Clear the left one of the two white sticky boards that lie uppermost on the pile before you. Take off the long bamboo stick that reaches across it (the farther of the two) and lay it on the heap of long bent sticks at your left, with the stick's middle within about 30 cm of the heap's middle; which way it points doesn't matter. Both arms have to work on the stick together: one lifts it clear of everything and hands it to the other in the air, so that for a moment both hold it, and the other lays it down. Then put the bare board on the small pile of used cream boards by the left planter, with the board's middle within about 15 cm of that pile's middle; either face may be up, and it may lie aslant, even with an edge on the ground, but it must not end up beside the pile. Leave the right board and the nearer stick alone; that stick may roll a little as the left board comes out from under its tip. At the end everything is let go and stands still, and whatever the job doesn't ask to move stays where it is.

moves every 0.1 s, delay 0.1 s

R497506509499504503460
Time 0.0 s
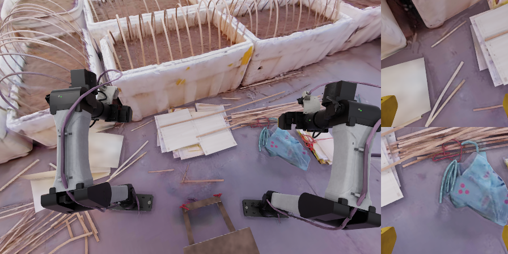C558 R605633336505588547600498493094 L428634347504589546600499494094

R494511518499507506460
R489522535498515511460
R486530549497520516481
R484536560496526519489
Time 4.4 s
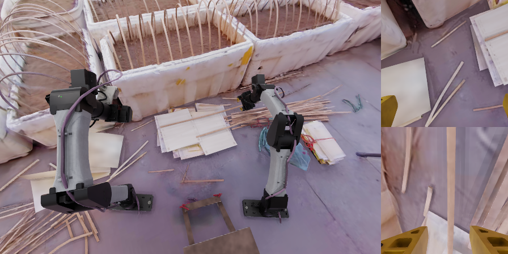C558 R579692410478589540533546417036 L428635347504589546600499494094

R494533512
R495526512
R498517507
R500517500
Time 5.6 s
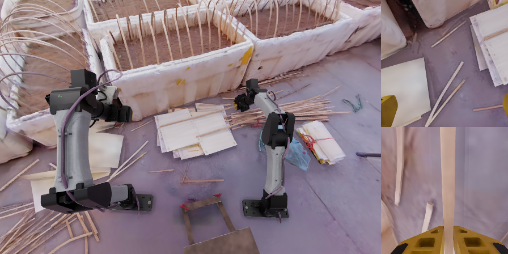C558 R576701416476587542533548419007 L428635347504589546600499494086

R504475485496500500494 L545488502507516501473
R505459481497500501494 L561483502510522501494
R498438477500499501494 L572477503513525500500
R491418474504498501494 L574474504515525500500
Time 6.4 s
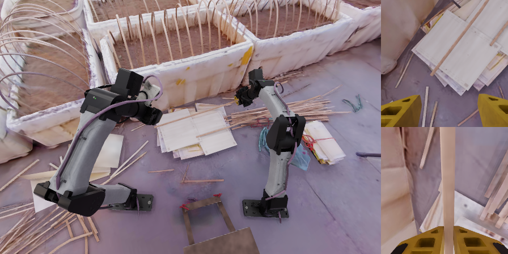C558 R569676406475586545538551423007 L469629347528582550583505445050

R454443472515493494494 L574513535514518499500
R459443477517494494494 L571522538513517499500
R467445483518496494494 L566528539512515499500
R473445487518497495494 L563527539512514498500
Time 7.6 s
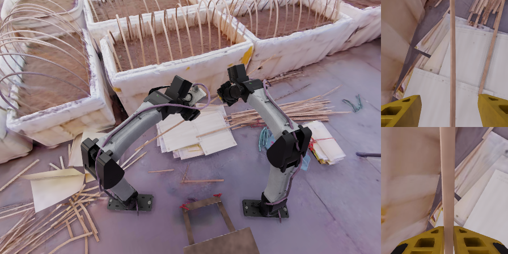C558 R541654393474578558555561443007 L506646366544573552562517423050

R506477498506502500494 L508498500502502499500
R506477498506502500494 L507499500502502498500
R506477498506501501494 L507499500501502498500
R506476498506501501494 L507499501
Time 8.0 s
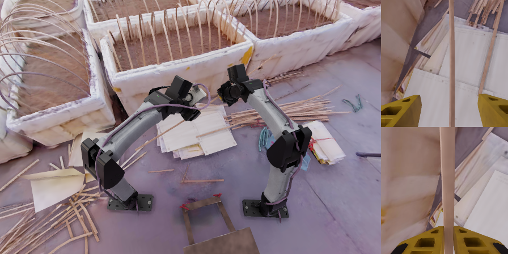C558 R541654394475578558555561443007 L507646366544573551561517423050

R505476498506501501494 L506498501
R505476498506501501494 L506498501
R505476498506501501494 L507498501
R505477498506501501494 L507498501
R505476498506501501494 L507498501
R505478498506501501494 L506498501
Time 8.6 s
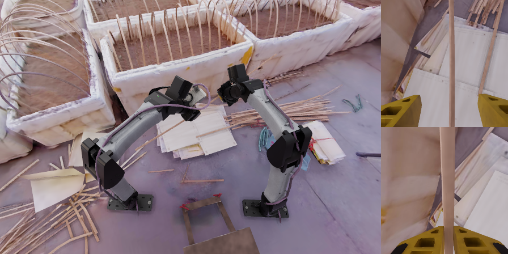C558 R541653393474577558555561443007 L507646366544573551561517423050

R505481499506501500494 L506498501
R505482499505501500494 L506498501
R505484499505501500494 L506498501
R505484499505501500494 L506498501
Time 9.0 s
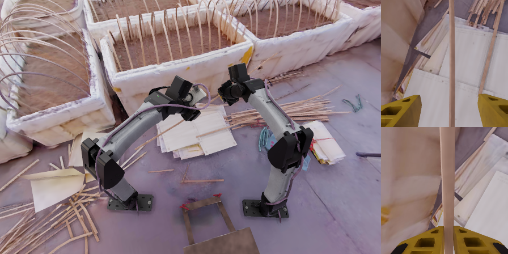C558 R541652393474577559555562444007 L507646366544573552561517423050

R505484499505501500494 L506498500
R505484499505501500494 L505499500
R505484499505501500494 L503499500
R504487500504501500494 L502498500
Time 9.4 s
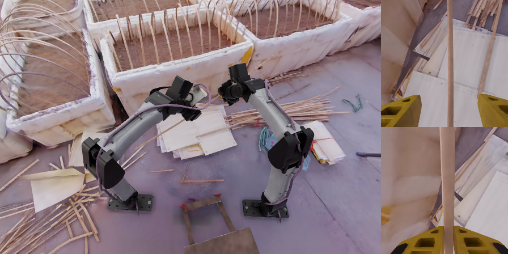C558 R542651393474576560555563444007 L508646366546573551561517422050

R503492500 L501498500
hold
R501504501
R501504501
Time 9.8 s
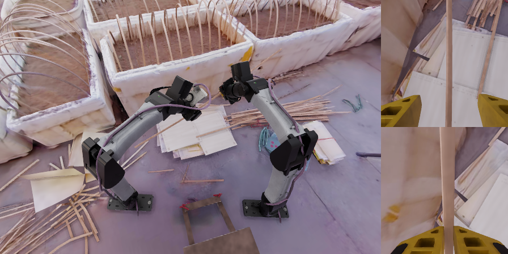C558 R542647393474574563554565446007 L508646366546573551561517422050

R501504501 L507506505
R501504501 L513513510
R501504501 L519522515
R500504501 L521526518
R500504501 L518523518
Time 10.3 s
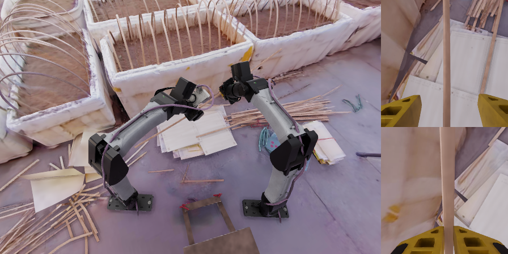C558 R542647393474574563554565446007 L512651369546573550560517421050

R500504501 L515518517
R500504501 L509509511
R500504501 L505501507
R500504501 L502497503502499499460
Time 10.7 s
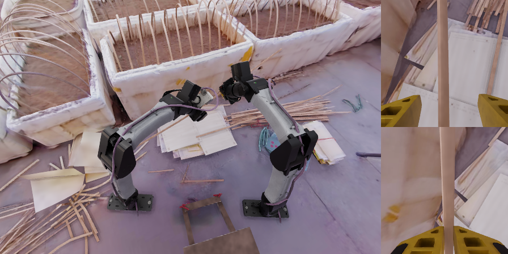C558 R542647393474574563554565446007 L516657373546573550559516421050

R500504501 L500497502502499500460
R500504501 L500498501501499500468
R499503501 L501499500501500500488
R499503501 L501499500500500499493
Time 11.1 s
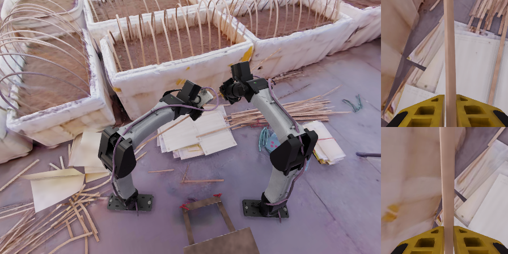C558 R542647393474574562555564447007 L516657374546573551560518422007

R500503501 L501498499500500499493
R500503502 L501499499500500499493
R500503502 L501499499
R499503501 L501499499
R499503501 L501499499
R500503501 L501499499
R500503501 L501499499
R500503501
R499503501
R499503501
R499503501
R500503501
